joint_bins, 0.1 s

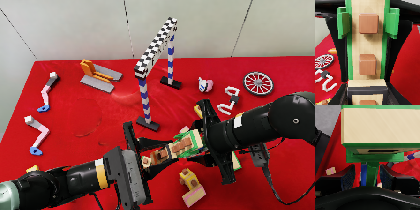R joints 39 72 -53 28 51 94, 186 -62 232, 11 59 -80, 93 23 29, 41. L joints -47 79 -21 31 -49 -4, 171 -13 244, 31 -93 -20, -94 -26 -23, 31. Camera 13 -3 693, 52 3 -85, -1 -100 -4

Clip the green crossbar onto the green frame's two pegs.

126 126 126 127 133 128 107 128 128 128 128 128 128 0
